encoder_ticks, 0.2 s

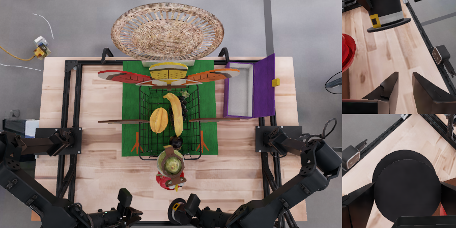R joints 41 101 84 -32 24 -13, -254 -57 212, -10 72 -69, 74 52 43, 61. L joints -45 91 76 -32 -27 -14, -251 103 224, -10 -74 -66, -94 28 -17, 13. Camera -2 -3 920, 13 -1 -99, 0 -100 1
2512,3195,3004,1687,2318,1905,61,1531,3087,2913,1681,1736,1887,13

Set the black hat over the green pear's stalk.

2508,3238,3055,1674,2334,1882,20,1531,3087,2913,1681,1736,1887,12
